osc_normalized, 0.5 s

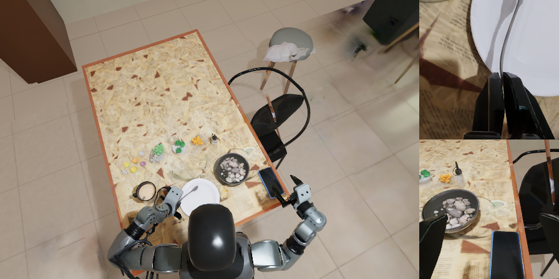R 243 -268 199, 86 42 -29, 42 -91 -7, 82. L 206 146 48, 37 -34 -86, -55 -83 9, 3. Camera 17 18 1082, 43 -1 -90, -3 -100 0

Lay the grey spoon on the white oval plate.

[0.000, 0.000, 0.000, 0.000, 0.000, 0.000, -1.00, -0.003, -0.012, -0.041, -0.001, 0.011, 0.007, 1.00]
